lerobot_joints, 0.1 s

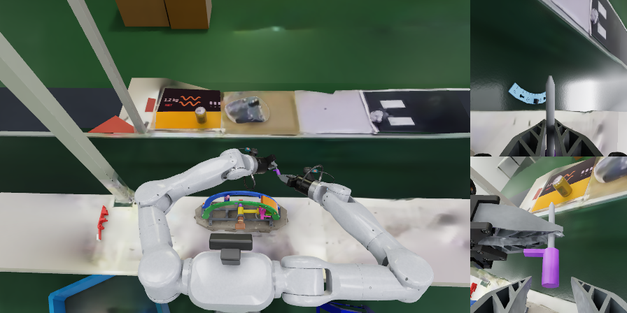R joints 103 -2 -123 -117 116 19 13, 431 -188 285, 58 70 -42, 36 -69 -63, 29. L joints 17 -67 -14 -93 -157 4 47, 474 -163 284, 35 -69 -64, 11 -65 76, 5. Camera -124 -32 1317, 53 4 -85, 3 -100 -2
{"right_j1.pos": 103.4, "right_j2.pos": -1.6, "right_j3.pos": -122.9, "right_j4.pos": -116.6, "right_j5.pos": 116.0, "right_j6.pos": 18.8, "right_j7.pos": 12.8, "right_grip.pos": 36, "left_j1.pos": 17.1, "left_j2.pos": -67.3, "left_j3.pos": -13.6, "left_j4.pos": -93.4, "left_j5.pos": -156.6, "left_j6.pos": 4.1, "left_j7.pos": 46.9, "left_grip.pos": 6}

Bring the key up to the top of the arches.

{"right_j1.pos": 103.7, "right_j2.pos": 0.5, "right_j3.pos": -122.5, "right_j4.pos": -116.4, "right_j5.pos": 115.2, "right_j6.pos": 19.6, "right_j7.pos": 11.6, "right_grip.pos": 35, "left_j1.pos": 17.1, "left_j2.pos": -67.3, "left_j3.pos": -13.6, "left_j4.pos": -93.4, "left_j5.pos": -156.6, "left_j6.pos": 4.1, "left_j7.pos": 46.9, "left_grip.pos": 0}
